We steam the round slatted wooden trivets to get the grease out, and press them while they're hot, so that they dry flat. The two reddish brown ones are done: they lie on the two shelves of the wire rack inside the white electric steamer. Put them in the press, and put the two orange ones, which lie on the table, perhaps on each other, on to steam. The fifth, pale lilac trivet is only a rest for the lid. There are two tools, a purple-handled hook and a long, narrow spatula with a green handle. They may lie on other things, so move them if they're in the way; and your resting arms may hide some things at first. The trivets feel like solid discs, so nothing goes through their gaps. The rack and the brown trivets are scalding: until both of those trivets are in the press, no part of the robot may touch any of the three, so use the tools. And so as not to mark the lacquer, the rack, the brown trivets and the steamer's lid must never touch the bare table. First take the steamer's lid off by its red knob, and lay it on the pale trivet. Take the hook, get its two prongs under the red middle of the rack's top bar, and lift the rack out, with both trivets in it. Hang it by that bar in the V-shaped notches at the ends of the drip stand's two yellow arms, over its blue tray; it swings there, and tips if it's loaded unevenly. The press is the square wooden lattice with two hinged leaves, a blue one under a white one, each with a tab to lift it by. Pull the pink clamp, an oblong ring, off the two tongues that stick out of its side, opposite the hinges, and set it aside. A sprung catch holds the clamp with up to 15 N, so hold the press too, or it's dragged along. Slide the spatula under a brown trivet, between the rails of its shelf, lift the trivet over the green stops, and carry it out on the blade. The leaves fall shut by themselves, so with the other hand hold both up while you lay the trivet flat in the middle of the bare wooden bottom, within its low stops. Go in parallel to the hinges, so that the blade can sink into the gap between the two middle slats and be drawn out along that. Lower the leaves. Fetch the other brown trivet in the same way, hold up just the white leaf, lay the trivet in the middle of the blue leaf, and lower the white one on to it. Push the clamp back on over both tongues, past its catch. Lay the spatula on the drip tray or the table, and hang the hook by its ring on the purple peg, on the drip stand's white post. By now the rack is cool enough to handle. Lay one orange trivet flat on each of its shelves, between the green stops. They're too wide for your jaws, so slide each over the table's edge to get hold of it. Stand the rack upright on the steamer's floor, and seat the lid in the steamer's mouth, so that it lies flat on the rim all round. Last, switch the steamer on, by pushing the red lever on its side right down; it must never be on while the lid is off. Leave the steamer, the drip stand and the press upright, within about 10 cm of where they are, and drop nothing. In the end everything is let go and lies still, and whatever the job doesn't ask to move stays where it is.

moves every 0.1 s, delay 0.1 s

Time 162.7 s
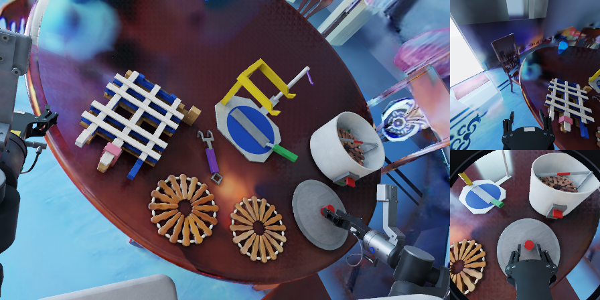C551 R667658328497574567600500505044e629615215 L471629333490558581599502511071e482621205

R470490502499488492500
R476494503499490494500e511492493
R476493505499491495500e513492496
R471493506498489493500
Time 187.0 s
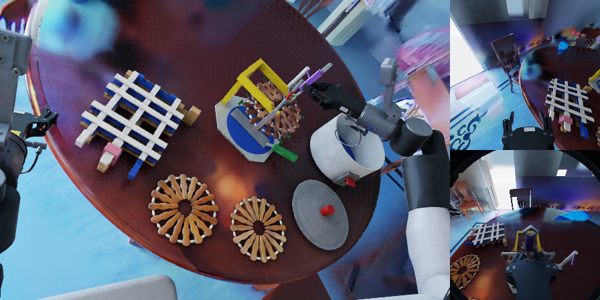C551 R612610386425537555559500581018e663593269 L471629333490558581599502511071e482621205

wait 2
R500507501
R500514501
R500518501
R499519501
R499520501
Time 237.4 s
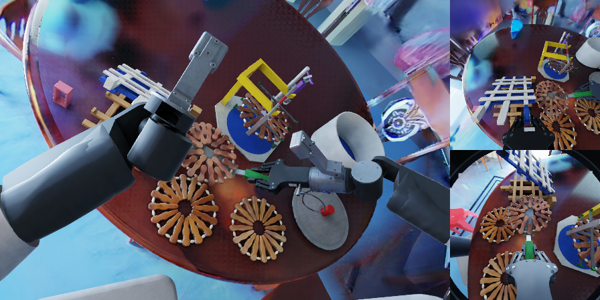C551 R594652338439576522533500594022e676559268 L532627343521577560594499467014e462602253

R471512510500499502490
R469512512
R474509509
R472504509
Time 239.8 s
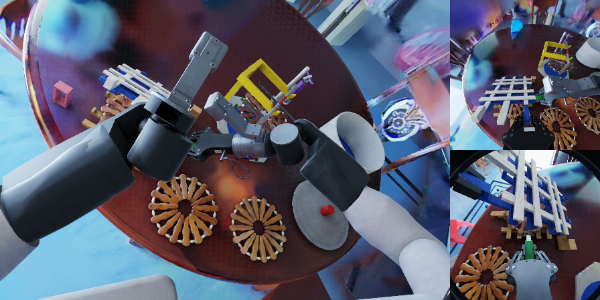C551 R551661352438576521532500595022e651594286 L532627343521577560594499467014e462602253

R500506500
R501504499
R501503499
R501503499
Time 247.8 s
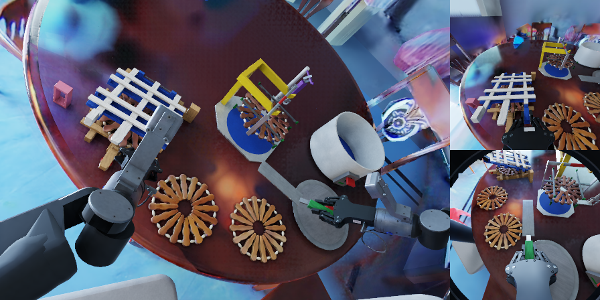C551 R645650324444576533550500586022e674531262 L528647334527558577595500467014e449601232

R526504512499503500490 L501518493503500499500
R534504517500504500490 L500522492503501498500
R529503524501504500490 L500524493502501498500
R524502529501504500490 L500524493502500499500
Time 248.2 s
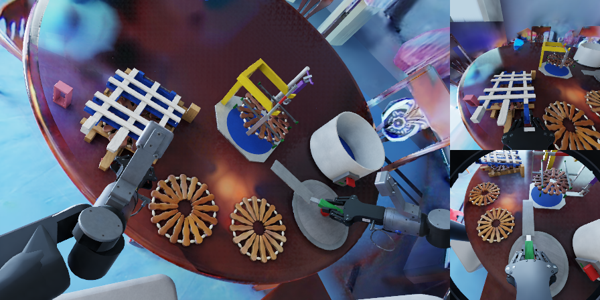C551 R656651329445576535554501584022e675536263 L528652333528553580595500467014e449602230

R521501532501504500490 L501523494503500499500
R512501520 L501516495
R511500521501502500490 L501515495500501499500
R516501527501503501490 L502516496502501499500
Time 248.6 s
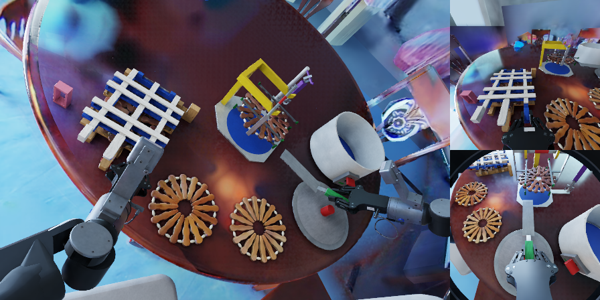C551 R663652338447576537558501581022e676543264 L528658332528549583595500468014e451603228

R514500524502503501490 L501514496e505506494
R505500511 L502509496499500500521
R500500503 L502505496498500500521
L502503497499500500515
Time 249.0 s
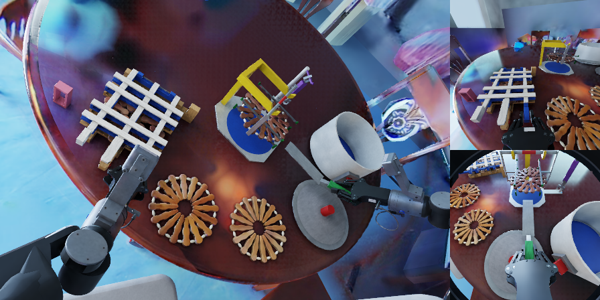C551 R667652344448575539560500580022e677548265 L527661331528547583595501467025e452604226

L502502498
L503502498
L503502498
L503502498
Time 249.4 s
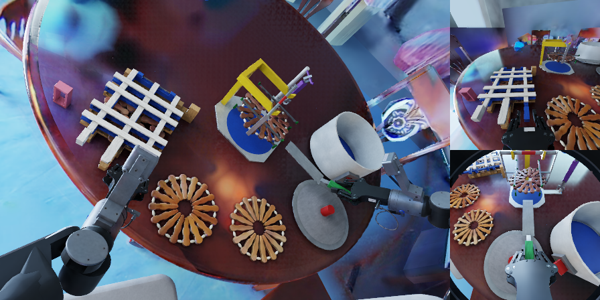C551 R667652345447575540560500580022e677548265 L527662331528547583595501468034e451604226

L498489492
L494475486499501500500
L495480490
L491486495498500500500
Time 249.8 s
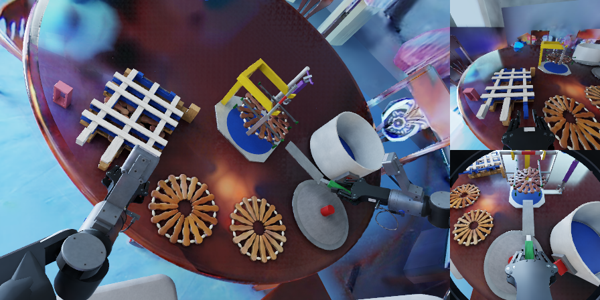C551 R667652345447575540560500580022e677548265 L526656328529548583594500467034e448602224

L484488495496500501500
L473487502496500502500
L467492507495500502500
L464493511496500502500
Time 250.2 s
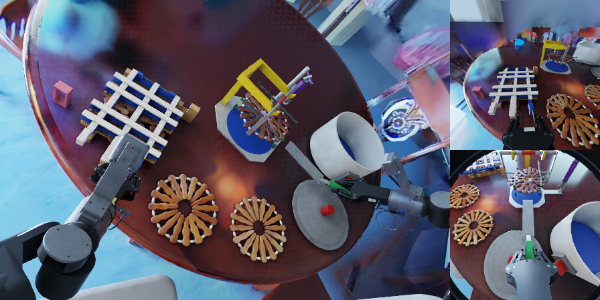C551 R667652345447575540560500580022e677548265 L519653327528554579594499467034e444596222

L465494513496500503500
L468497513496499503500
L473498512496499502500
L478499509497500501500
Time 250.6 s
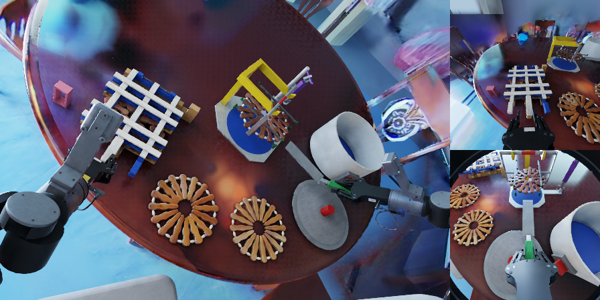C551 R667652345447575540560500580022e677548265 L507652331527560576594499467034e440590222

L483498507498500501500e498497498
L487501506e501501499
L491503507499499501500
L493504506
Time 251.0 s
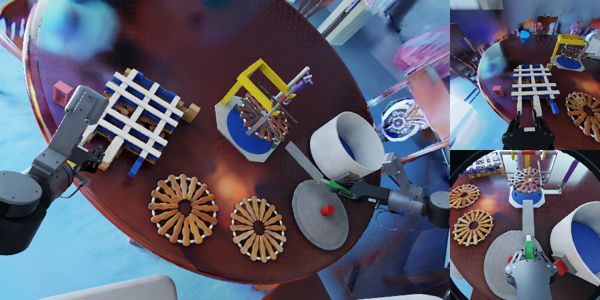C551 R667652345447575540560500580022e677548265 L501652334526562574594500467034e439589222

L496502506499500500500
L495502505498500500500
L495502505
L495501506
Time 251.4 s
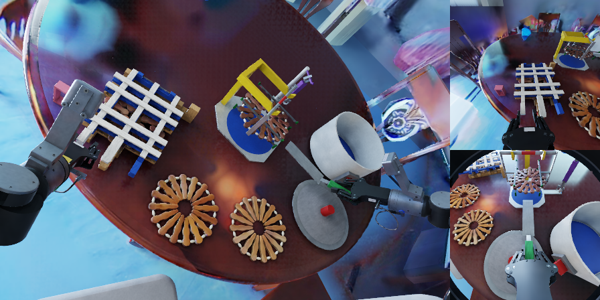C551 R667652345447575540560500580022e677548265 L499653336525564573595500467034e439589223

L497501504499500501500
L499500502
hold
hold
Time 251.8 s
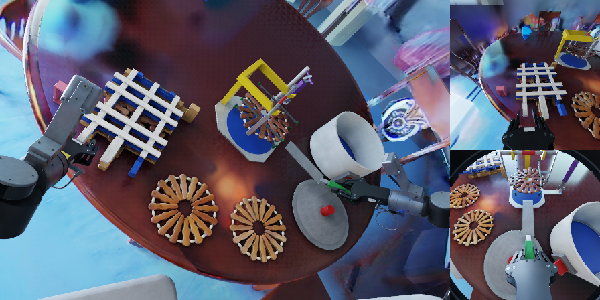C551 R667652345447575540560500580022e677548265 L498653337525564572595500467034e440589224

hold
R491500506499500499490 L500506504
R482499512 L500511508
R472497519500500500490 L501514509
R469498521 L502513509
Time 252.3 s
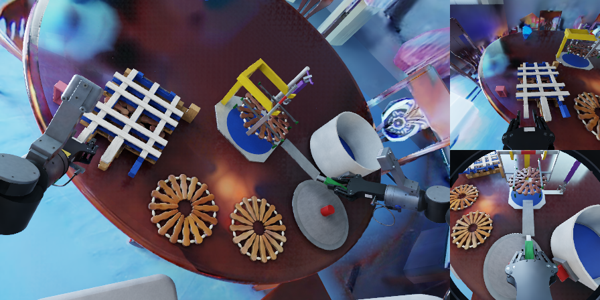C551 R663653348449577538560500580022e677549266 L497656340525564572595500468034e440591226

R477497516 L501509505
R477497516 L501504502500501500494
R474499519 L500501500500501500494
R472498518 L500500500500500500488
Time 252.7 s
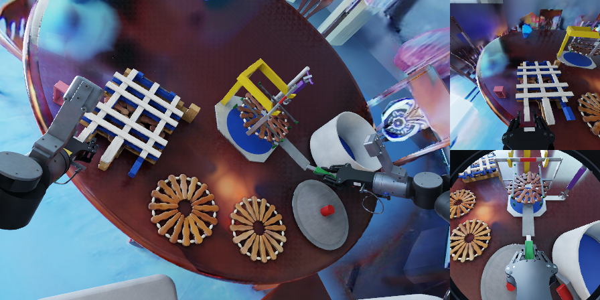C551 R654652354450578538561501579022e677552266 L498659342525564572594500467031e442592228

R473498518 L500501499500500500488
R471498521 L500501499500500500488
R473497519 L501500499500500500489
R475497517 L501500499500500500491
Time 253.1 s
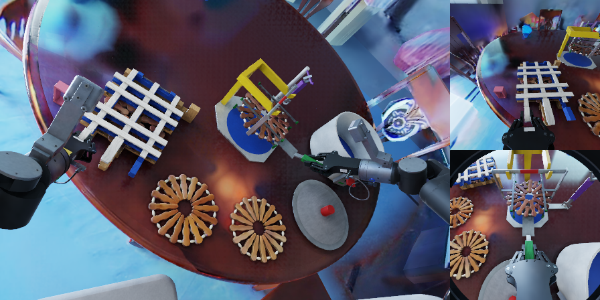C551 R644652362449577538561501580022e676558269 L498659342525564572594500467016e442592228

R478499516 L500501499500500500492
R478498515 L500501499500500500495
R486497510 L500501499500500500495
R492497506 L500501500500500500504
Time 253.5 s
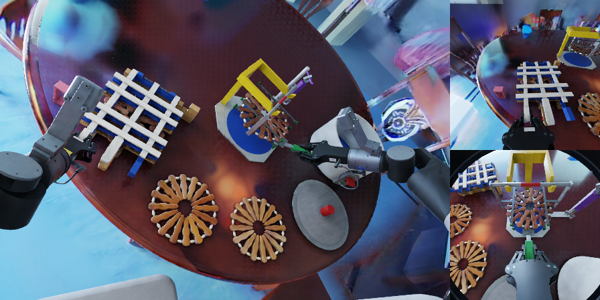C551 R636652367449577538560501580022e674563271 L498658342525564572595500467014e442592228

R495498504
R496496503
R497493502
R499491501
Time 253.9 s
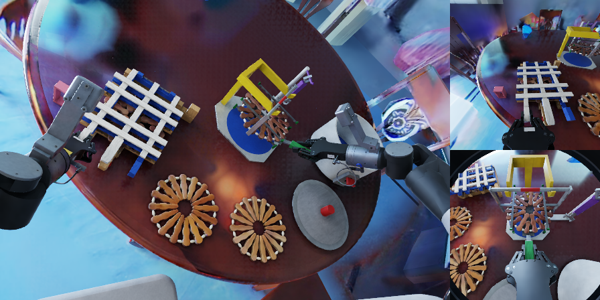C551 R634651369449577538560501580022e674564271 L498659342525564572595500467014e442592228

R500490501
R501491500
R500492500
R500491500
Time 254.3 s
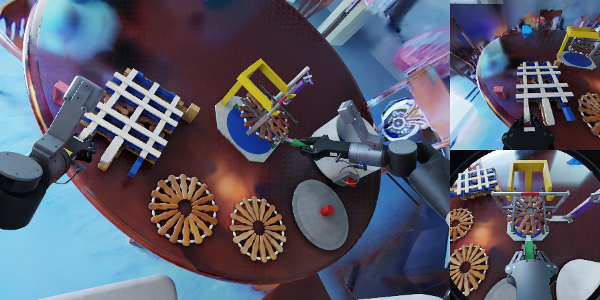C551 R634648369449577538560501580022e674563271 L498659342525564572595500467014e442593228

R500491501
R500493501
R500495501
R500497500
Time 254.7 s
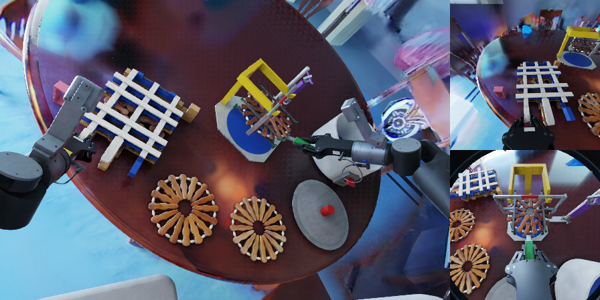C551 R634646369449577538560501580022e675561271 L498659342525564572595500467014e442593228

R500498500
hold
hold
hold
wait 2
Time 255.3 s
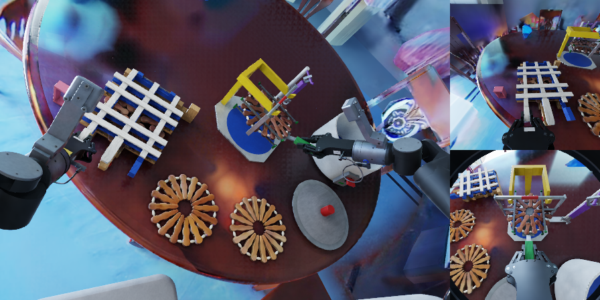C551 R634645369449577538560501580022e675561270 L498659342525564573595500467014e442593228

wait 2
R507500495
R513500491
R524502483
R529502478
R522503484
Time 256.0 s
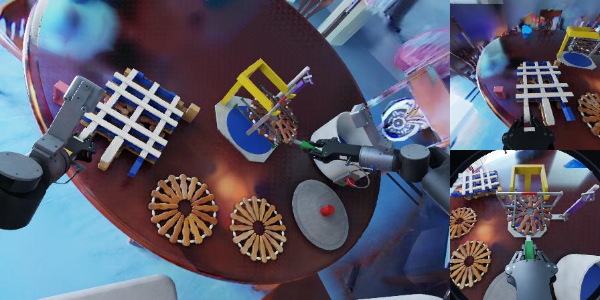C551 R640645365448576539560500580022e676556268 L498659342525564573595500467014e442593228

R522503484
R526502480
R524503484
R524503484
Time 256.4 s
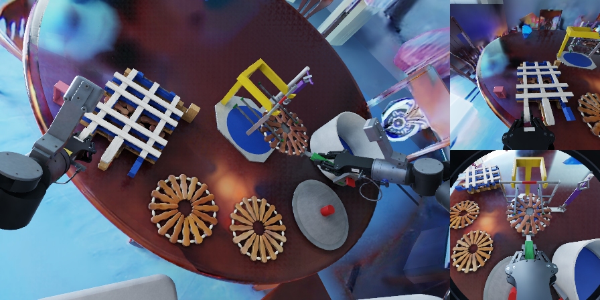C551 R649645358448576539560500580022e677550266 L498659342525564573595500467014e442593228

R526501480
R523502484
R523502484
R526501481
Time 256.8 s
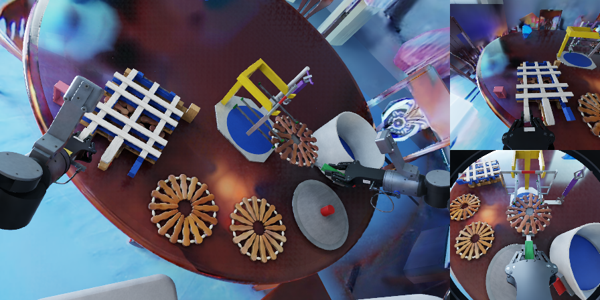C551 R657645352448576539560500580022e677546264 L498659342525564573595500467014e442593228

R524503484
R523502483
R525501479
R523502483
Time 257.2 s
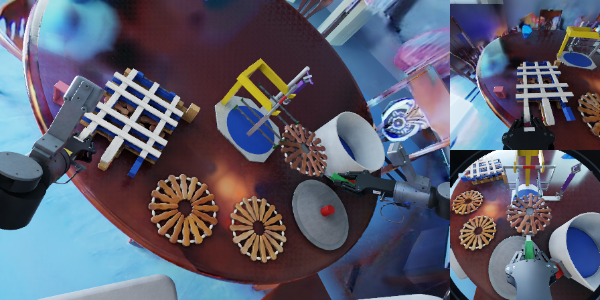C551 R665645346448576539560500580022e677543263 L498659342525564573595500467014e442593228

R513502483
R506501480
R496502471499498500490 L500492500498500500500
R485502468499496500490 L500485500496500501500
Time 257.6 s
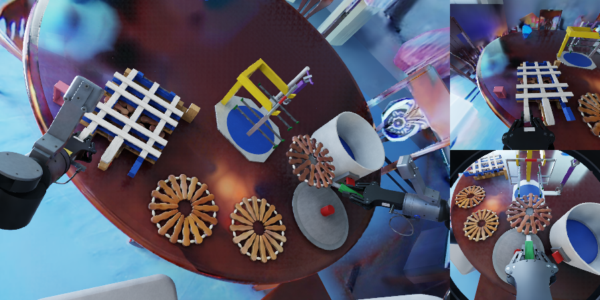C551 R669645338448576539560500580022e676539262 L498658342525565572595500467014e442592228

R486501476 L501484501
R485501477499498500490 L501483503498500501500
R480501474500497499490 L501480504497500501500
R476502469499496500490 L502476505497501501500
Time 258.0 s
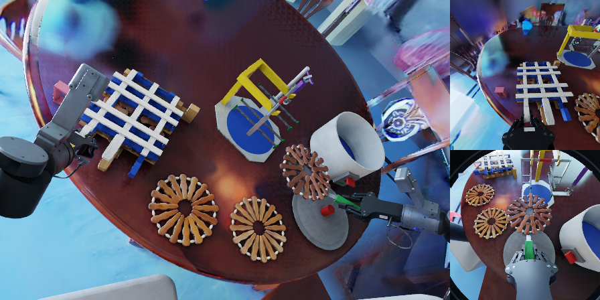C551 R662645329447576537557499582022e675532261 L498654341523570568595500468014e441591229

R484500479 L502481505
R481501485499498500490 L502481506499500500500
R472501487500496499490 L503480505497500501500
R464501485499495500490 L503477507497500501500
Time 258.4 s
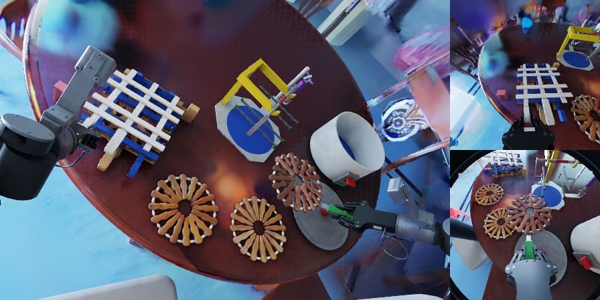C551 R654645321446576535553499585022e673527259 L498648342522573564595500467014e441590232

R477500491 L503482506
R477500499500497501490 L503482507500501501500
R471502504500496500490 L503481507497501501500
R462501506500495501490 L504478508497500501500
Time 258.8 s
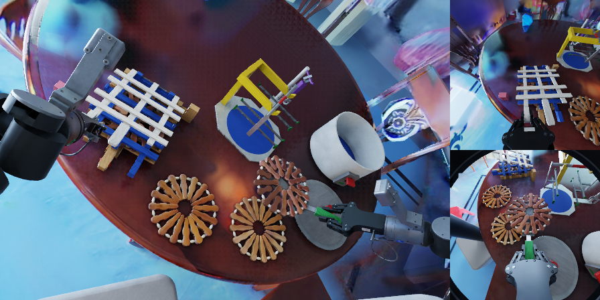C551 R643646319444577532549500587022e673526259 L498642344521577561594500467014e441589236

R472500505500497501490 L503483507
R474500509500497501490 L504483508499500500500
R470501512500496500490 L503482508497500501500
R463500515501495501490 L504479511497500501500
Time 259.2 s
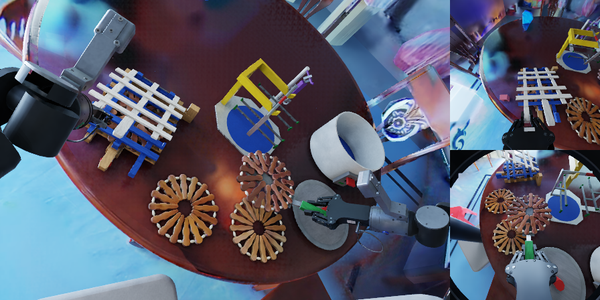C551 R632646322443577528545501589022e674528260 L499637346520580557595500468014e443588241

R474499511501497501490 L503484509e498486515
R474500511501497501490 L503484510499501500500e497482516
R469501513500497500490 L501484509497501502500
R462499515500496501490 L502481511497500502500
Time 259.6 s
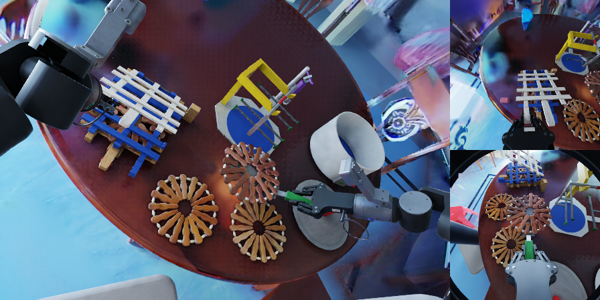C551 R621647326442577526541500591022e675533261 L501631349519582554594499467014e443584247

R473499511501497501490 L503485509e500483515
R477499510501497501490 L503486509499500500500e497478514
R479501509500497501490 L501489507498500501500
R478499510500497501490 L501489507498500502500
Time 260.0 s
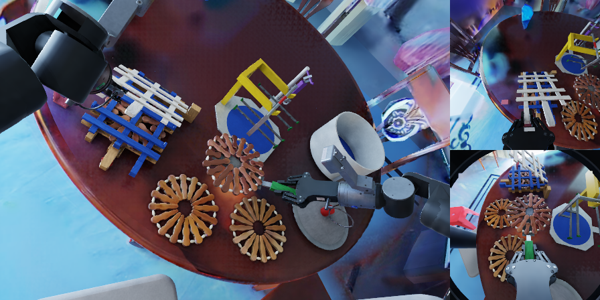C551 R611647331441577524537500593022e676540263 L502626352518585550595499467014e444579253

R483500508 L501490506e499482510
R485499507 L501492505e497479508
R491499504 L499494503
R492499503501498501490 L498496501
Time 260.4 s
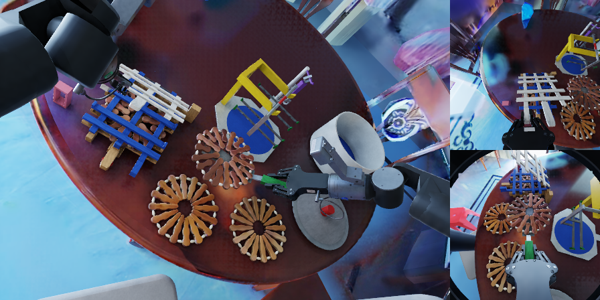C551 R605647334440577522536501593022e677546265 L503624353517586549594500467014e444573257

R492500503 L499498501
R492500504 L499498501e496484502
R493500504 L499498501e496481502
R493500504 L498498500
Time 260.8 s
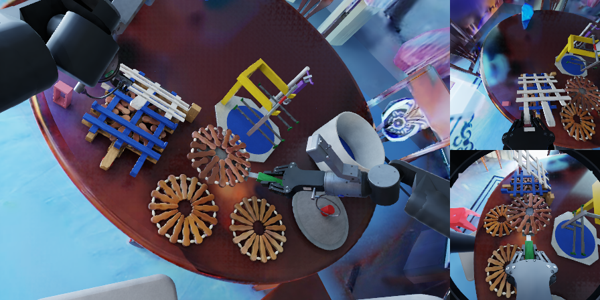C551 R602647335439577522534500594022e677548265 L503624354517585549595500467014e444570258

R493500504500499500490 L498498500
R495499503 L498498500
R497499502 L499499500e498491501
Le498491501
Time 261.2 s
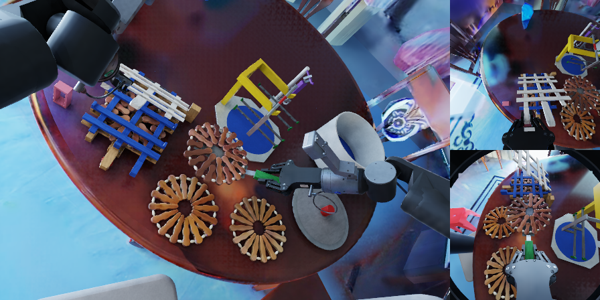C551 R600647336439577521533500594022e677550266 L503623354517585549594500467014e443568258

L498498500
L498498500
L499499500
hold
